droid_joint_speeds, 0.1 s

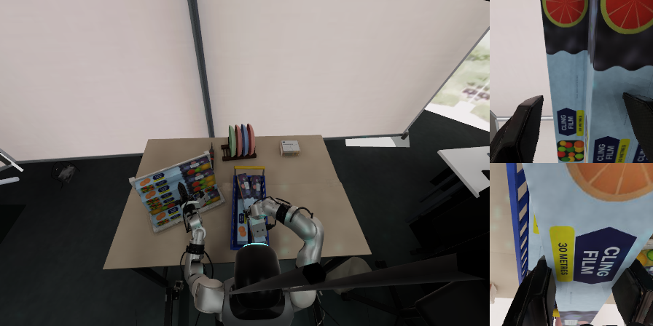R joints -140 -39 116 7 1 -36 44, 306 -9 165, 34 6 -94, -20 98 -1, 37. L joints -40 31 1 -1 78 30 -29, 420 296 198, 90 43 -1, -1 0 -100, 61. Camera -87 48 1020, 62 -3 -79, -3 -100 2

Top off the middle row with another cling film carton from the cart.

[0.01, 0.08, -0.12, 0.05, -0.25, -0.26, -0.23, 0.68, 0.51, 0.02, -0.02, -0.89, 0.16, 0.18, -0.40, 0.24]
